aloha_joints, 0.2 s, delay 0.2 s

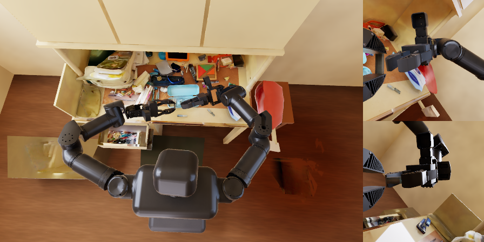R joints 97 -141 -88 -73 -93 34 73, 449 -19 204, -34 94 -7, 65 18 -74, 20. L joints 87 115 67 -109 31 -25 -12, 444 40 211, 26 -94 -23, -75 -5 -66, 32. Camera 27 -21 1231, 30 1 -95, 3 -100 0
[1.510, 2.009, 1.167, -1.911, 0.546, -0.435, -0.202, 0.34, 1.697, -2.455, -1.529, -1.282, -1.626, 0.598, 1.278, 0.21]

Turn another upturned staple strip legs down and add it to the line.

[1.577, 2.038, 1.179, -1.942, 0.554, -0.466, -0.038, 0.23, 1.764, -2.442, -1.569, -1.282, -1.732, 0.575, 1.293, 0.22]
